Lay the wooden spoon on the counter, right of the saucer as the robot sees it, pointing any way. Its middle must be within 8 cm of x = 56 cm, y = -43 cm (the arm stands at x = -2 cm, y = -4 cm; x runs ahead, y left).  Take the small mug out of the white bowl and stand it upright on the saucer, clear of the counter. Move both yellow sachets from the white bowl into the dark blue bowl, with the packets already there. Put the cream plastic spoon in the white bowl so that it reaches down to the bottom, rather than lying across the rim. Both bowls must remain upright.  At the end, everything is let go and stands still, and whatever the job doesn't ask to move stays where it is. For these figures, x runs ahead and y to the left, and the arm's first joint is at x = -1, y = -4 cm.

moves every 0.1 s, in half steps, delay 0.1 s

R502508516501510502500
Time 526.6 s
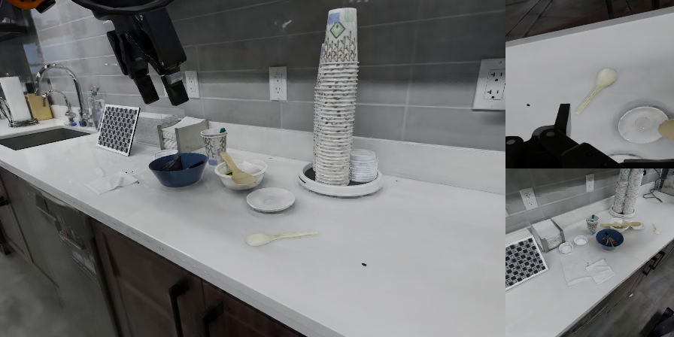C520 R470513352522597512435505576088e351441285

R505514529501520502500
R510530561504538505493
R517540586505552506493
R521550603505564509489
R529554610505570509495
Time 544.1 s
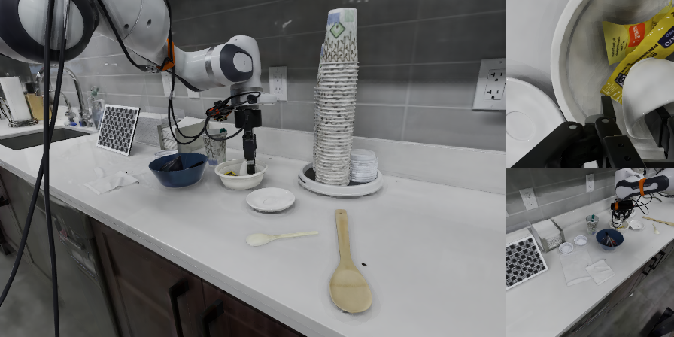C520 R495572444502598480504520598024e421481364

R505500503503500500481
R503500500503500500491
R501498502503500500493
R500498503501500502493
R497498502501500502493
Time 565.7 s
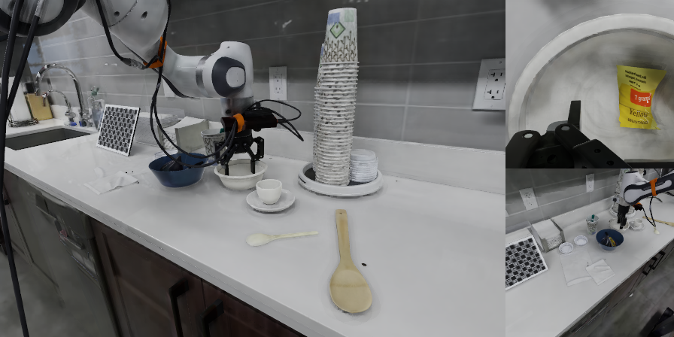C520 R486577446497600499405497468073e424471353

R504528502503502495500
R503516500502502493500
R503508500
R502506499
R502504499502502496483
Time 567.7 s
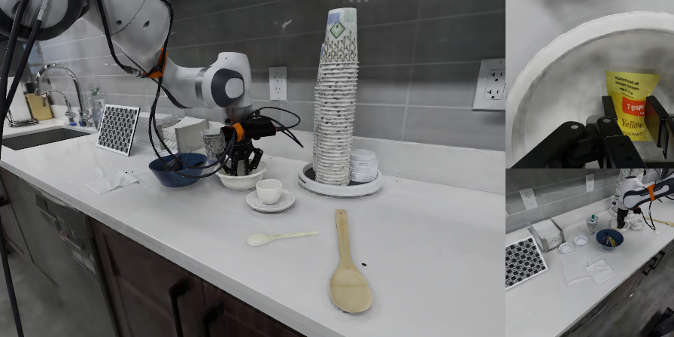C520 R487582447500600500405500469028e424472354

R500506497
R500506497
R500506497
R499506498
R500506497
R500506497
R499506498
R499506498
R500506497
R500506497
R499506498
R499482498
R500458497
R500422497501518502490
R499390498501534502490
R491366502500552500490
R485356507500562500490
R467372513500568500490
R451392519500570500490
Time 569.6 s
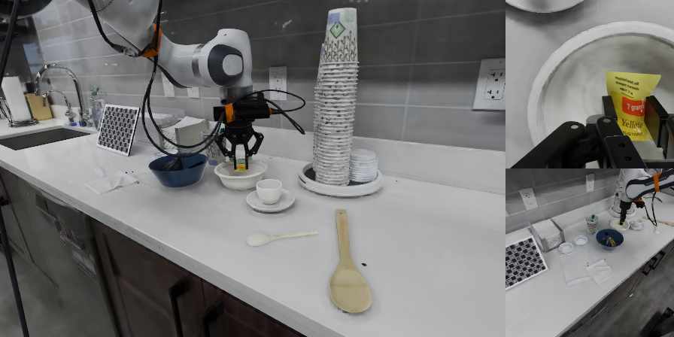C520 R487567445500600500400500496028e420466352

R425422522500570500490
R405444522500570500490
R388462520498570501490
R381468518500570500490
R378470518502572499490
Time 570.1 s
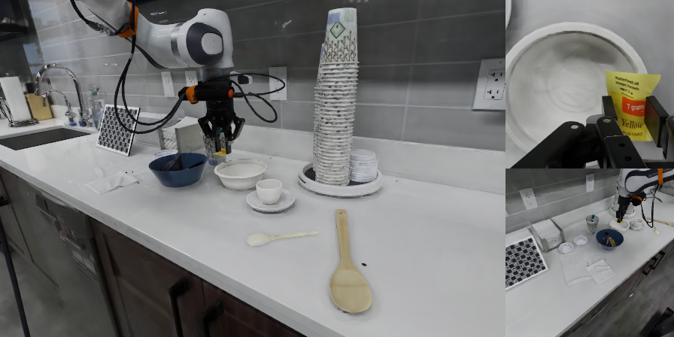C520 R473558449499600499409499540028e412459352

R380470519503572498490
R391478518503570498490
R401486517505568496490
R422516514505550496490
R437542514505534496490
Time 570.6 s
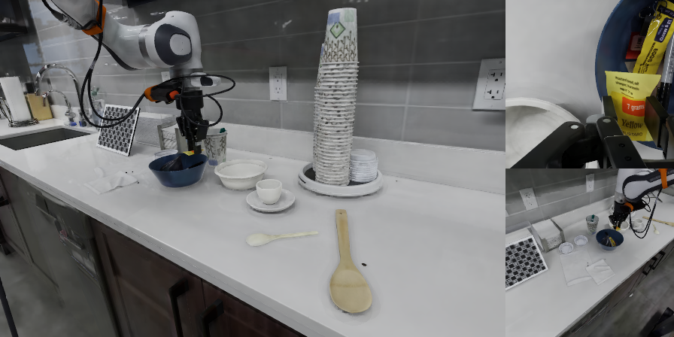C520 R453558452499600498435501576028e403453351

R460556511504518499490
R480560511504508499490
R494552515
R499544521
R497524525
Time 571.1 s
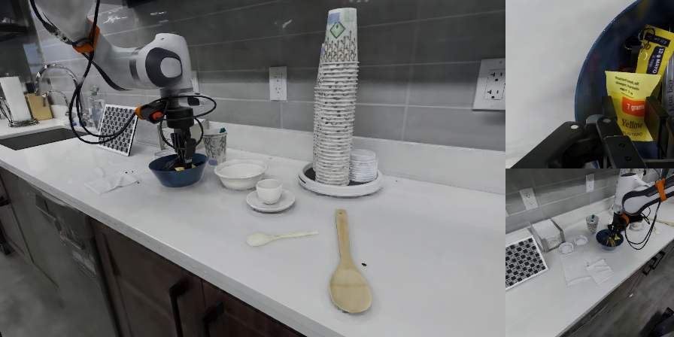C520 R447570450499600498444501583028e401453352

R497504528
R497490528505500496514
R497484528505500496509
R496484527505498496509
R497484525
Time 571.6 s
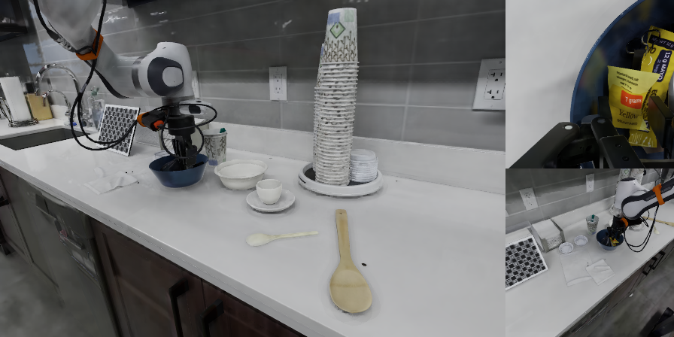C520 R447574450499600499445500583035e402455354

R499484521
R500486516
R502492509
R502496503
hold
